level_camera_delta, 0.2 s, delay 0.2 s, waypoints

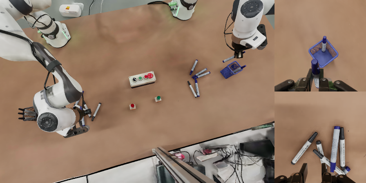R -319 838 100, -2 98 20, -96 4 -29, 30. L 592 734 435, 44 89 -6, -12 -1 -99, 15. Camera 951, 0 96 27, 100 0 0

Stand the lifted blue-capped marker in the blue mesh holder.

R487506486502504501501 L518500498497499495485
